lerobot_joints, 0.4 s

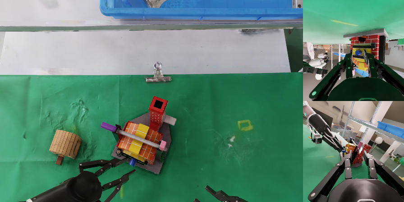R joints 16 -45 -45 55 8 -78 -99, 289 -103 165, 63 78 1, 70 -57 42, 34. L joints -49 33 77 -77 -15 36 -115, 362 74 67, 51 -77 -39, 83 56 -3, 31. Camera 249 10 891, 33 1 -94, 2 -100 0
{"right_j1.pos": 16.3, "right_j2.pos": -45.0, "right_j3.pos": -45.4, "right_j4.pos": 54.6, "right_j5.pos": 8.4, "right_j6.pos": -77.7, "right_j7.pos": -98.7, "right_grip.pos": 34, "left_j1.pos": -48.5, "left_j2.pos": 32.9, "left_j3.pos": 77.0, "left_j4.pos": -76.8, "left_j5.pos": -15.5, "left_j6.pos": 35.8, "left_j7.pos": -115.0, "left_grip.pos": 32}

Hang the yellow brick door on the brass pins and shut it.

{"right_j1.pos": 16.3, "right_j2.pos": -45.0, "right_j3.pos": -45.4, "right_j4.pos": 54.6, "right_j5.pos": 8.4, "right_j6.pos": -77.7, "right_j7.pos": -98.7, "right_grip.pos": 35, "left_j1.pos": -48.2, "left_j2.pos": 33.3, "left_j3.pos": 76.3, "left_j4.pos": -77.2, "left_j5.pos": -16.1, "left_j6.pos": 34.9, "left_j7.pos": -114.5, "left_grip.pos": 33}
